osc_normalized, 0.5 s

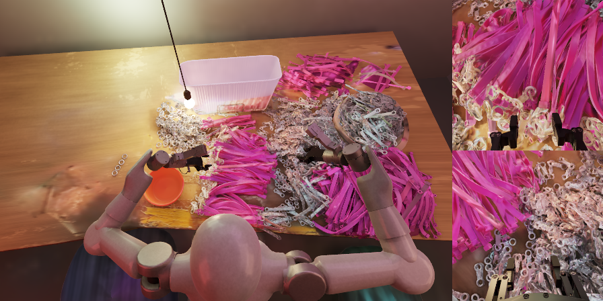R 460 -312 232, 39 41 -82, 73 -68 0, 42. L 445 111 147, 28 -68 -67, -95 -30 -9, 41. Camera 55 3 1198, 39 2 -92, 3 -100 -1

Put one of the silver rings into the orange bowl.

[0.000, 0.000, 0.000, 0.000, 0.000, 0.000, -0.21, 0.101, 0.820, -0.073, 0.097, 0.079, 0.647, -0.20]
